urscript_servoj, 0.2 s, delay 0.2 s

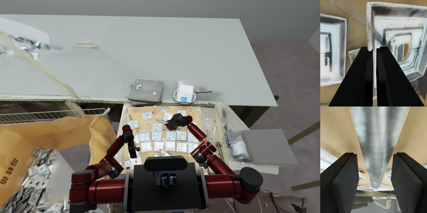R joints 159 -115 56 15 46 -50 -36, 581 -64 28, 32 55 -77, -86 51 1, 30. L joints -113 -99 135 -102 -41 130 7, 283 213 70, -39 -10 -91, -89 -22 40, 3. Camera -118 22 1305, 57 -2 -82, -4 -100 -1
servoj([2.7670, -2.0071, 0.9687, 0.2587, 0.8012, -0.8763, -0.6284]) # right
rq_move(156) # right
servoj([-1.9731, -1.7266, 2.3595, -1.7716, -0.7124, 2.2709, 0.1240]) # left
rq_move(246) # left

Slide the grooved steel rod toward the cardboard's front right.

servoj([2.7685, -2.0104, 0.9708, 0.2533, 0.8020, -0.8742, -0.6329]) # right
rq_move(255) # right
servoj([-1.8897, -1.6089, 2.2422, -1.8776, -0.7208, 2.2699, 0.1378]) # left
rq_move(255) # left
